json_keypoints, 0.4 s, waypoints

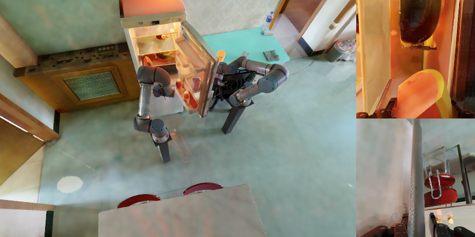R 68 -91 179, -59 64 -50, -74 -67 1, 33. L 687 276 152, 99 -9 -11, -11 1 -99, 76. Camera -668 588 1579, 42 -20 -88, -43 -90 0
{"right": {"points": [138.7, -167.2, 239.2, 88.1, -72.8, 178.8, 48.7, -108.8, 179.1]}, "left": {"points": [567.9, 287.0, 165.4, 681.1, 276.6, 104.0, 692.0, 275.2, 199.4]}}

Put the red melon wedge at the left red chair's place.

{"right": {"points": [137.2, -167.7, 238.8, 88.3, -72.5, 178.2, 48.3, -108.0, 178.4]}, "left": {"points": [490.1, 324.7, 176.9, 604.1, 318.6, 116.7, 614.3, 317.9, 211.3]}}
